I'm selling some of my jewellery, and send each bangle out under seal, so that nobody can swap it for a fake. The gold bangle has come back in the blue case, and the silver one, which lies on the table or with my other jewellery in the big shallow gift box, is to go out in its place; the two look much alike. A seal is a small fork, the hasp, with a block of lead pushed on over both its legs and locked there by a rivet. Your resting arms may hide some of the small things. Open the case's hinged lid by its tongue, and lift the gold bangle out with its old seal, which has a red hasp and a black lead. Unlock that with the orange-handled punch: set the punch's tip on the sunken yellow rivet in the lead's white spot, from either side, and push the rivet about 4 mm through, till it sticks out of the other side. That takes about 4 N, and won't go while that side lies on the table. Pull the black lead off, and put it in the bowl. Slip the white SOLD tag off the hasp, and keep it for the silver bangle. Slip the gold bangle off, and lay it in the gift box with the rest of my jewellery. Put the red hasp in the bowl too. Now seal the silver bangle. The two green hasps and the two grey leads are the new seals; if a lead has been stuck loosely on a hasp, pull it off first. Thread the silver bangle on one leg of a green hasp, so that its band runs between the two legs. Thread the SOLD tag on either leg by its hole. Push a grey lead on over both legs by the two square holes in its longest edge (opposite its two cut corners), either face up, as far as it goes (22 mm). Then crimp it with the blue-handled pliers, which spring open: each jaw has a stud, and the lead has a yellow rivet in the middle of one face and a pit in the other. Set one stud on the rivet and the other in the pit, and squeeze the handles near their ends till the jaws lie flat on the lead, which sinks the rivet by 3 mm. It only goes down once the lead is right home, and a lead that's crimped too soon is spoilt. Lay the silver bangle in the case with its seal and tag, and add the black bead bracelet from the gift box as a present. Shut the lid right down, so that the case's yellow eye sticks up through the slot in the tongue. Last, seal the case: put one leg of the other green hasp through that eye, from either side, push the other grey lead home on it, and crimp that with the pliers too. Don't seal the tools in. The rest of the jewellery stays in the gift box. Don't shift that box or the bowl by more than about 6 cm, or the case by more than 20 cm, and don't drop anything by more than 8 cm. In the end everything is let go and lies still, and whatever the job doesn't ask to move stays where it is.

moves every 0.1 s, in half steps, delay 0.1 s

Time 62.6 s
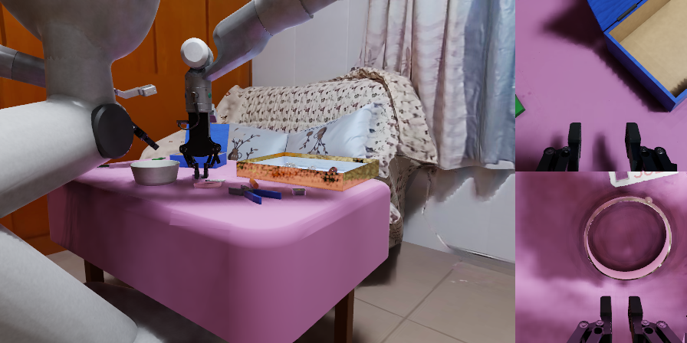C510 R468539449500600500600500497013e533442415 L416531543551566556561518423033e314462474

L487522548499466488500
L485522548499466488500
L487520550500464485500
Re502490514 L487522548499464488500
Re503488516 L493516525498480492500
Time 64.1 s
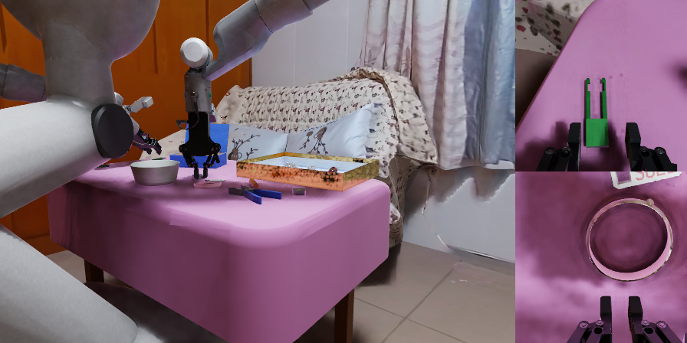C510 R468539449500600500600500497013e534439420 L409539567525558578595501469033e332477469

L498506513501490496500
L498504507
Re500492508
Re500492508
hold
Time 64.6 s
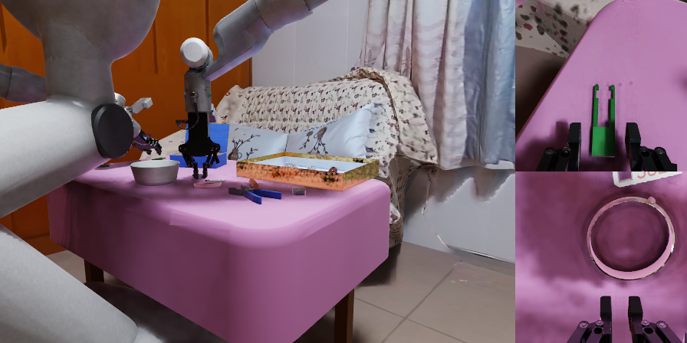C510 R468539449500600500600500497013e534438420 L409539569523557579596499473033e334478469

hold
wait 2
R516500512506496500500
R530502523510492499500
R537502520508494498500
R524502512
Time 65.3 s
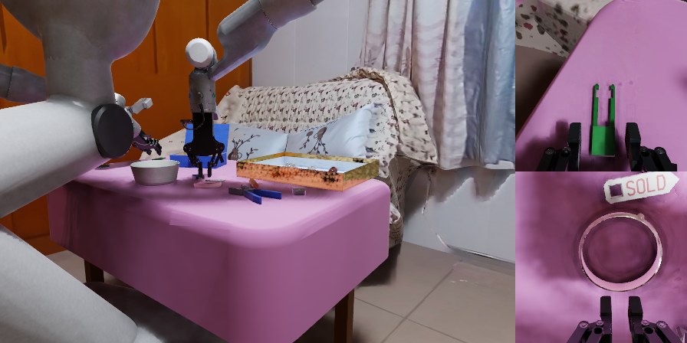C510 R471539453499600505600501501013e535436418 L409539569523557579596499473033e334478469

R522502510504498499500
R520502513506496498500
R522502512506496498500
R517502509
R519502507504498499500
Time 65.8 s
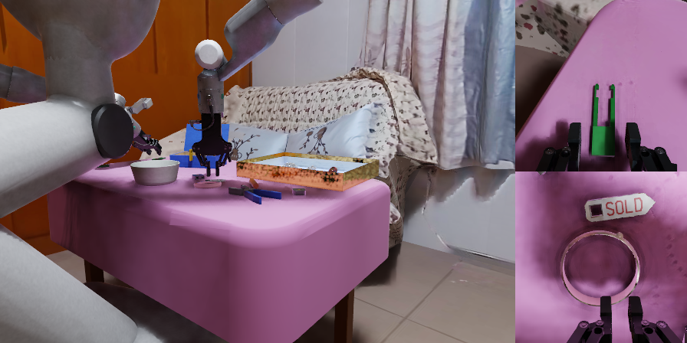C510 R475539455499600509600501504013e536434416 L409539569523557579596499473033e334478469

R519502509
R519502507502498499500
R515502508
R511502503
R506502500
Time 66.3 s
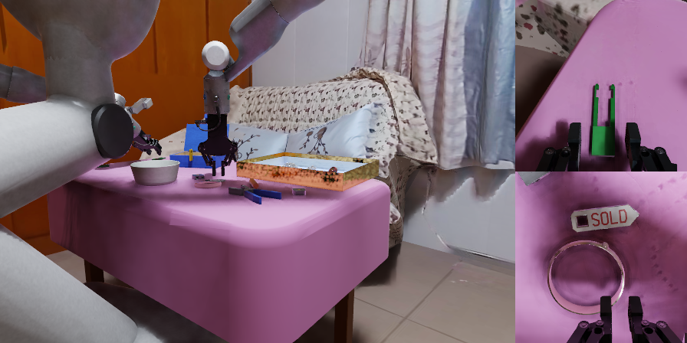C510 R477540457498599512600501506013e537433414 L409539569523557579596499473033e334478469

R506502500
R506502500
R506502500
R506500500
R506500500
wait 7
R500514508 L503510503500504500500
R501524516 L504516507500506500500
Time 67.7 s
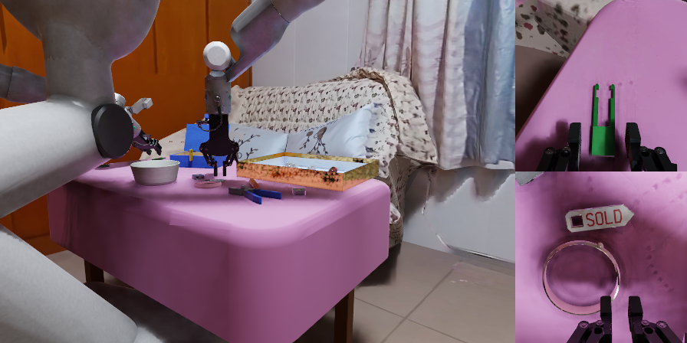C510 R479541458499599511600500506013e536434415 L409540569524557578596499471033e334478470

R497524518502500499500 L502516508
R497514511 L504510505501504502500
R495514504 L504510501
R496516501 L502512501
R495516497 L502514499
